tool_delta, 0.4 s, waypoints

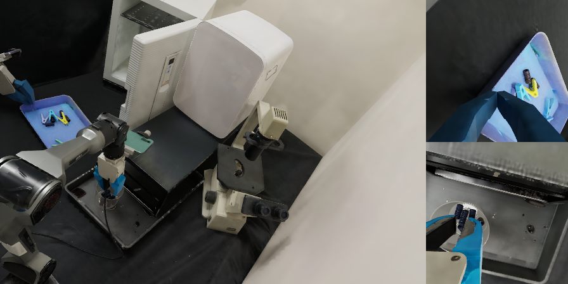R -41 832 541, 6 99 14, 92 0 -39, 18. L -403 852 858, 57 81 14, 81 -59 5, 0. Camera 900, 25 67 70, 94 -35 0

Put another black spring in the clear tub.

R522433450505513475499 L500496501502500501500
